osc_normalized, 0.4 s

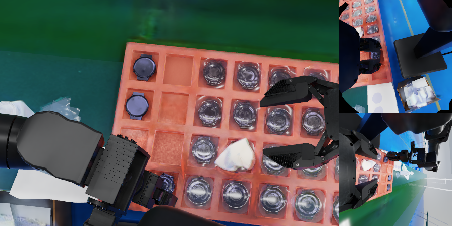R 312 -102 137, -12 86 -50, 99 12 -3, 73. L 185 68 21, -8 -23 -97, 28 93 -24, 22. Camera 149 37 906, 22 2 -98, 10 -100 0

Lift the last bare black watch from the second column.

[0.000, 0.000, 0.000, 0.000, 0.000, 0.000, -0.76, -0.044, -0.005, 0.078, 0.093, -0.014, -0.004, 0.67]
